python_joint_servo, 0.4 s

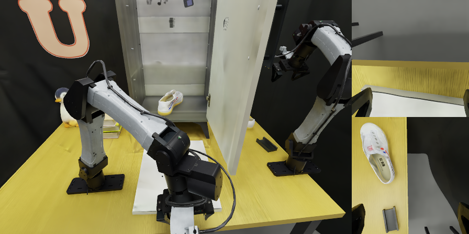R joints -13 77 98 -83 -5 -12, 274 -446 306, 48 -2 -88, 0 -100 2, 98. L joints -124 105 79 -54 -4 60, -202 84 74, -4 -17 -99, 6 98 -17, 96. Camera -475 141 550, 87 -8 -49, -10 -100 -1
right.servo_j([-0.228, 1.336, 1.714, -1.455, -0.089, -0.204])
right.gripper.move(0.098)
left.servo_j([-2.169, 1.840, 1.371, -0.941, -0.062, 1.046])
left.gripper.move(0.096)

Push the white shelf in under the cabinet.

left.servo_j([-2.168, 1.892, 1.298, -0.937, -0.044, 1.059])
left.gripper.move(0.097)
